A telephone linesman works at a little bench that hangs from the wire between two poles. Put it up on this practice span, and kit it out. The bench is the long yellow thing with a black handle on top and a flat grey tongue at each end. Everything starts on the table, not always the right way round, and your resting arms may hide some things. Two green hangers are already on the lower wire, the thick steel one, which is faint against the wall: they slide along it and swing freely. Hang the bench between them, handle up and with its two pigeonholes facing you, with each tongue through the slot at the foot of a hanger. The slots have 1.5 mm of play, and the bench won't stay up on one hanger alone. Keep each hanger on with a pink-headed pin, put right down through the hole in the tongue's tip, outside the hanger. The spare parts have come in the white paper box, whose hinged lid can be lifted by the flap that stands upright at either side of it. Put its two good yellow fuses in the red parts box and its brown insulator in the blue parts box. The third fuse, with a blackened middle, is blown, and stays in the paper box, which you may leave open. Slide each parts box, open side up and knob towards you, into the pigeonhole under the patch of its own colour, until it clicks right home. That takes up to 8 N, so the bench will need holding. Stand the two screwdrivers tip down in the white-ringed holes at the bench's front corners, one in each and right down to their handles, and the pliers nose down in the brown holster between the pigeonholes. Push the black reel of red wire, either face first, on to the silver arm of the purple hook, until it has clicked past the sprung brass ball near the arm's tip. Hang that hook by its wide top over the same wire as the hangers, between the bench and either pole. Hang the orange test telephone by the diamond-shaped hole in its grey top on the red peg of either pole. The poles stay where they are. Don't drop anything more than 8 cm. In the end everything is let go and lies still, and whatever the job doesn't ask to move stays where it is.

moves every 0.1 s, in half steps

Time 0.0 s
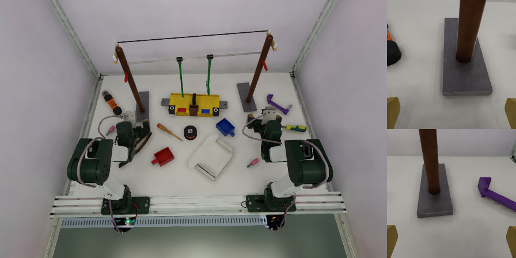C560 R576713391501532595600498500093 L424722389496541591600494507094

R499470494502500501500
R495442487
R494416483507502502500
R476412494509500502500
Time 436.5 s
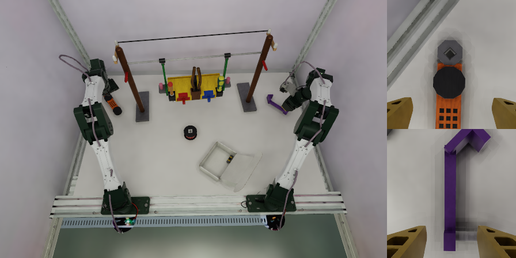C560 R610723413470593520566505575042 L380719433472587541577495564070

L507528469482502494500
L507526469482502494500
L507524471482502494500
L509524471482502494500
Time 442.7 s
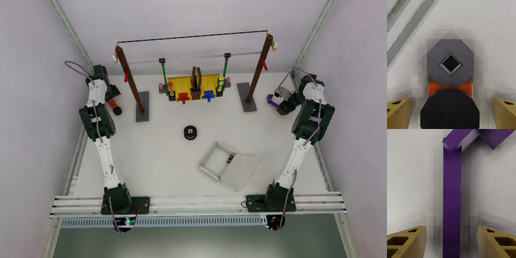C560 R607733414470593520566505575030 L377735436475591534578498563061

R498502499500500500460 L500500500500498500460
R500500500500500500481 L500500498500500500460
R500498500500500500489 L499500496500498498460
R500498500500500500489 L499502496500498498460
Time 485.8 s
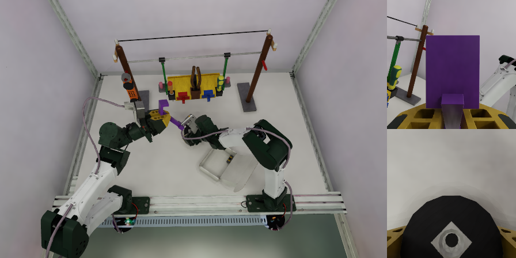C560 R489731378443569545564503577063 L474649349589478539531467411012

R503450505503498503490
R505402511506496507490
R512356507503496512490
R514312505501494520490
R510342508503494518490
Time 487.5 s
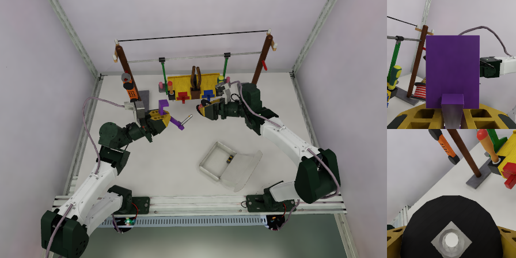C560 R507670373406526523535558573063 L474649349589478539531467411012

R518366433484472552490
R510368425486472549490
R489386426488478542490
R477406434490484534490
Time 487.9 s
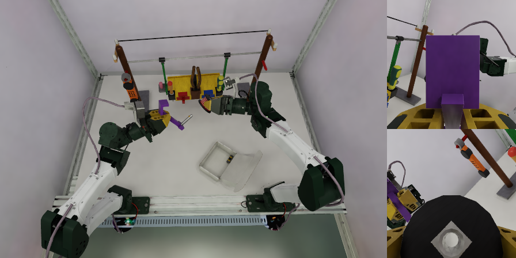C560 R507656368402507516517571568063 L474649349589478539531467411012

R474434447494488524490
R476454456496492517490
R491466471501496512490
R497470480504500509490
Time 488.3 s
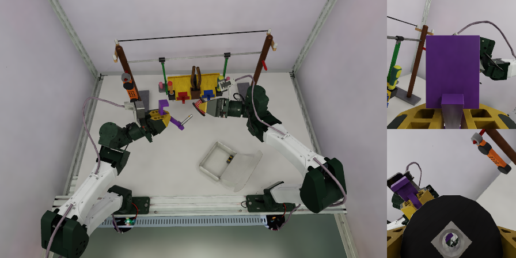C560 R503654363401502511508577564063 L474649349589478539531467411012

R497472482508500506490
R495476481510500506490
R495480479510500506490
R497480482510502506490
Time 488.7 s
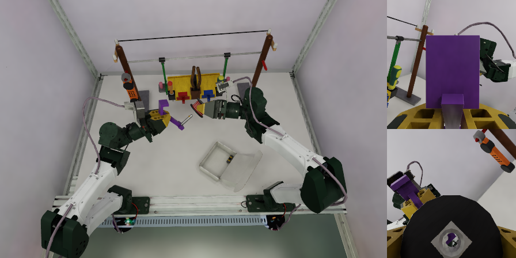C560 R501655362401501510507577563063 L474649349589478539531467411012

R500476485512502505490
R505470488512502505490
R507468488512502505490
R507470488512500505490
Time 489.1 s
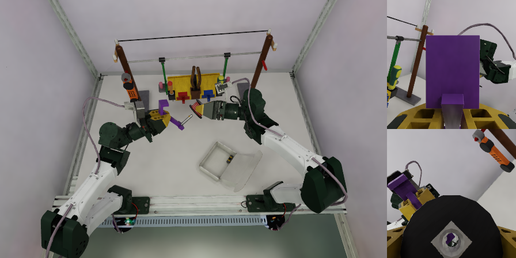C560 R500655362401501511508577563063 L474649349589478539531467411012

R507470488512500505490
R509470487512500505490
R509470487511500503490
R509470487511500503490
R509470487511500503490
R507470488511500503490
R507472488509500504490
R509472487511500503490
R509470487511500503490
R509470487511500503490
R509470487511500503490
R507472488511500503490
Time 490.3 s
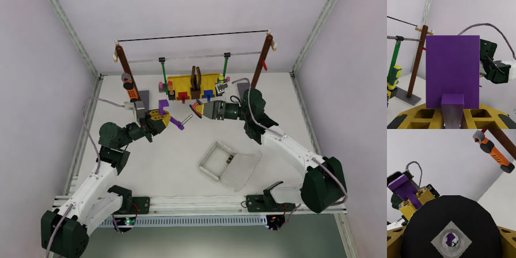C560 R500655362401501511508577563063 L474649349589478539531467411012

R509470487511500503490
R507474488509500504490
R506476490509500504490
R506478490509500502490
R506478490509500502490
R506478490509500502490
R506478490509500502490
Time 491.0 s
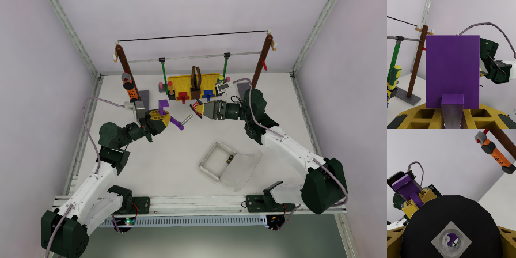C560 R500654361401500511507576564063 L474649349589478539531467411012

R506480490509500502490
R504482493507500502490
R503488497
R500494500
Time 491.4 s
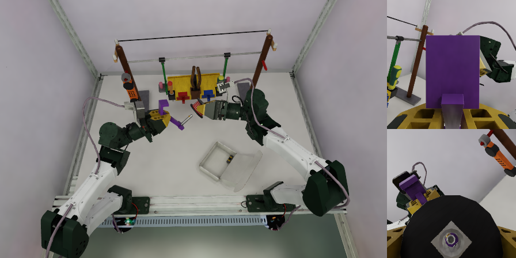C560 R501652360401499511507575566063 L474649349589478539531467411012

R500494500
R493500498
R488506493506500499490
R481512490
R478520493501500498490
R477528498
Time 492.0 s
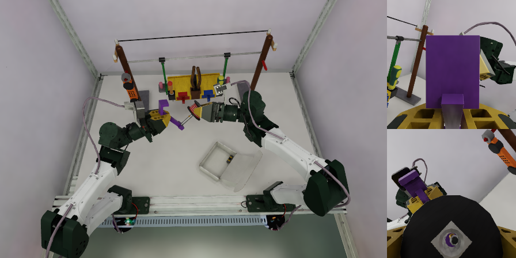C560 R498653358400499510506574567063 L474649349589478539531467411012

R478534502499502496490
R474546496495498495490 L498494500502498500490
R471554491492494492490 L496488501503496497490
R470550487492494494490 L496488501
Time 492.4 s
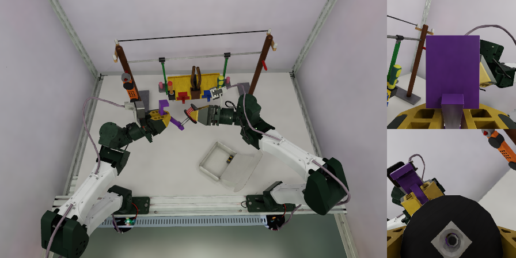C560 R495655357401500511507575566063 L474649349589479540531466411012

R471546485494494493490 L496486501
R468550479492492494490 L496486501
R468546479494492493490 L496486501
R472540480495494495490 L496486501
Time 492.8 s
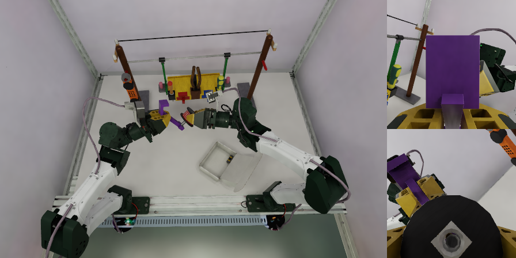C560 R492658354401501510507575566063 L474649349589479539531466411012

R475538482497496497490 L496486501506496499490
R475532482 L496486501506496499490
R475526482500496500490 L497486503506496499490
R480524487 L497486503506496499490
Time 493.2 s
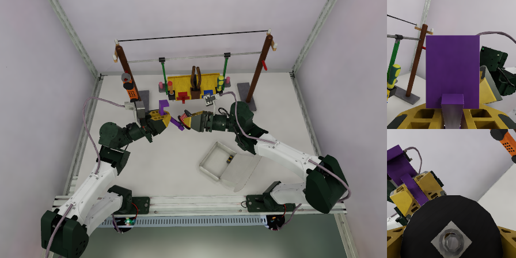C560 R489659353401501512508575566063 L474649349590479539531466411012

R483518492500496500490 L497492503502496500490
R486512495502498500490 L499498502500498500490
R487510499502498501490 L498504500499500502490
R487508499 L498506500
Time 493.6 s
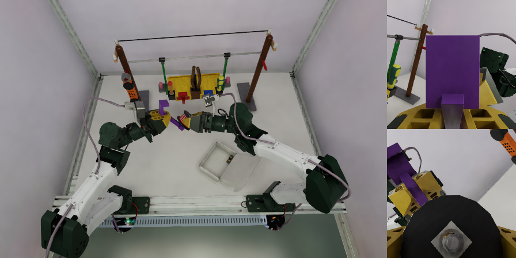C560 R489660352401500512509574566063 L474649349590479539531466411012

R487508497 L500506500
R487508497 L500506500
R487508497 L500506500
R487508497 L500506500
R487508497 L500506500
R491508496 L502506500
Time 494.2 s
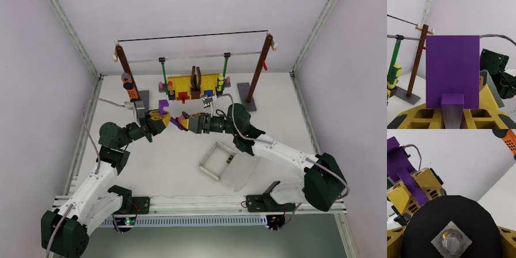C560 R487661352401500511508574567063 L474649349589479540531466411012

L502506500
L502506500
L502506500
L501506498
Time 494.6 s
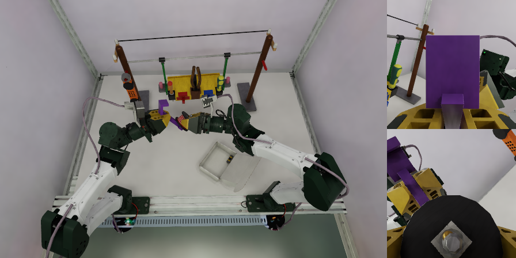C560 R487661352401500511507574567063 L474649349589479540531466411012

L502506500
L502506500
L501506498
L502506500
L502506500
L502506500
L502506500
L501506498
L501506498
L502506500
L501504498
L501504498
L501504498
L502504500
L501504498
R500500500500500500524 L500504500
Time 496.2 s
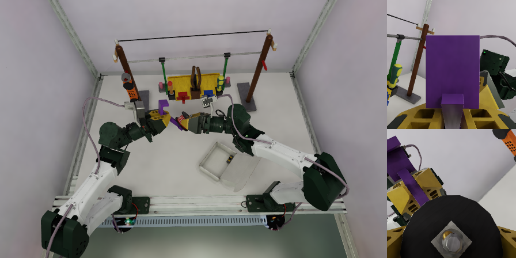C560 R487661352401500511507574567064 L474649349589479540531466412012

R500500500500500500524
R500498500500500500521 L501504498
hold
L501498496
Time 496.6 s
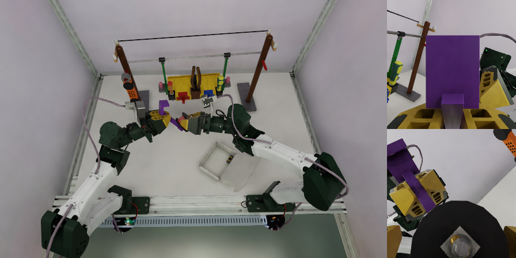C560 R487661352401499511507573568086 L474650349589481540532464412012

L500496498
L499496496
L501496496
L501496496
L501496496
R529496493 L499496496
R558492485 L499496496
R573490477500496500500 L501496496
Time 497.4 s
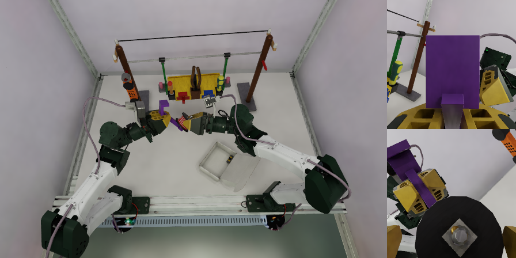C560 R492660352401499512507573568086 L474650349589481540532464412012

R586492474501498498500 L501494496
R586504474501498496500 L501496496
R568518476498498492500 L499496496
R567530489505506486500 L489482513503486505490
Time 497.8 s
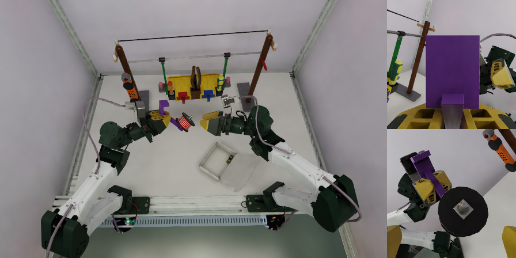C560 R505657350401497514508570571086 L474650349590481540532464412012

R570536499512514481500 L478468528505472511490
R561536503510516483500 L476460529507470511490
R565536510514522482495 L468452537509464512490
R567540518515528480495 L463462542506460515490
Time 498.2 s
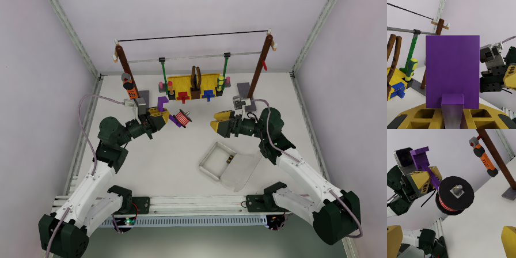C560 R515659351403501524520562576083 L472650354585489551544465418012

R554538517510524481500 L470472537503466512490
R558536516513526480500 L472484544498466515490
R567540520517530479500 L476496552494464518490
R563538521514528482500 L483490546498470515490
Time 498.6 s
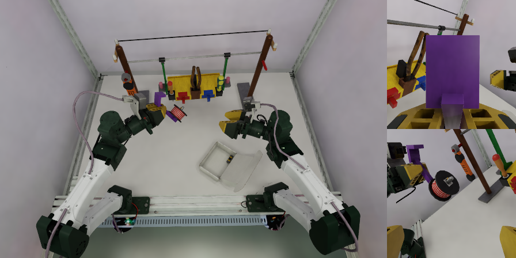C560 R524661354407505536534552579081 L469652360577500564560465428012

R567538520516528481492 L477486547500466515490
R573538519519528479493 L471480547500462516490
R559536514514524482500 L474466536505470511490
R559528514520524482500 L471462540505466513490
